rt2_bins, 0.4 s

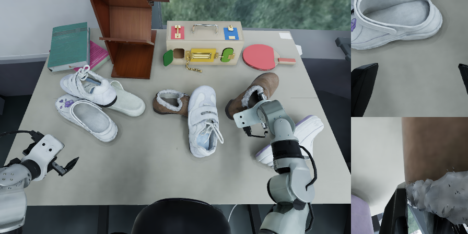R 446 -260 98, 53 -17 -83, 80 44 42, 14. L 250 336 139, 69 -15 -71, -51 -79 -33, 81. Camera 89 6 688, 47 3 -88, 7 -100 0

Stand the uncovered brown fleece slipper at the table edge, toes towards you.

0 124 128 132 122 133 137 255 128 128 128 128 128 128 0
